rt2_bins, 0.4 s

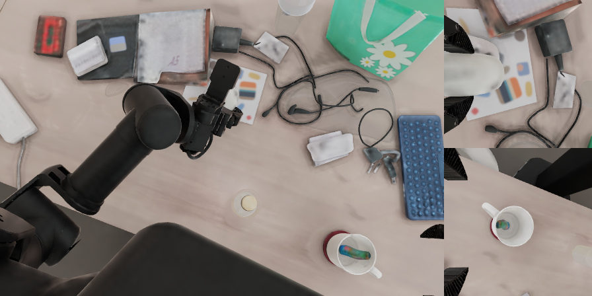R 180 -384 201, -11 33 -94, 96 29 -1, 105. L 388 105 70, 46 -5 -89, -12 -99 -1, 55. Camera 151 23 940, 16 6 -99, 34 -94 0

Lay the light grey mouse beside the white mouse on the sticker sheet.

0 128 128 128 128 128 128 0 134 100 120 127 129 114 219
